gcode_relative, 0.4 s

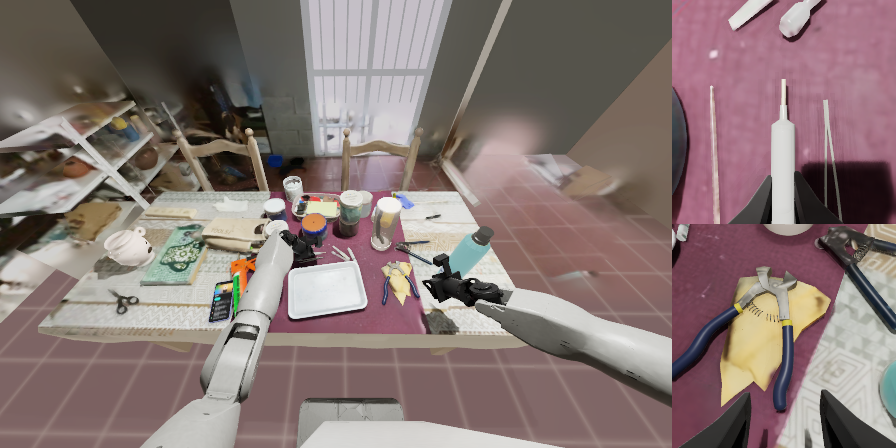R 489 -265 150, 61 26 -75, 40 -92 0, 39. L 692 180 17, 24 -46 -86, -97 -14 -19, 12. Base. Camera 159 61 827, 66 1 -75, 0 -100 -1

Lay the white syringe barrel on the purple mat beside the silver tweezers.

T1 G91 G1 X0.0 Y0.0 Z0.0 A0.0 B0.0 C0.0 S39.5
T2 G91 G1 X1.9 Y-2.0 Z-0.9 A-0.1 B-0.3 C-0.1 S24.8
